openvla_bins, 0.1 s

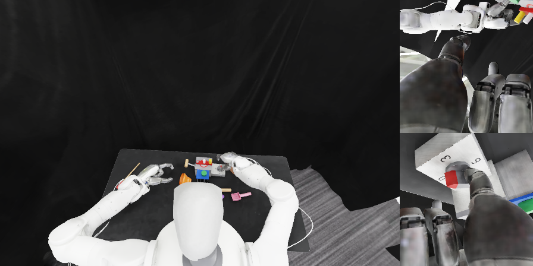R 135 207 1327, -35 49 80, 8 87 -49, 58, tips -41 -61 204, -39 -129 203, -19 -75 100, -1 -79 94, 18 -86 82. L -157 222 1095, 91 21 37, 1 -88 47, 48, tips -48 67 200, -47 125 199, -27 76 99, -7 78 93, 13 87 85. Camera 1209, 0 -64 -77

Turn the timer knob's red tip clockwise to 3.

126 128 128 128 128 128 160 128 128 128 128 128 128 128 128 128 128 128 128 128 128 128 128 128 128 128 128 128 132 128 128 128 128 128 128 128 128 128 128 128 128 128 128 128
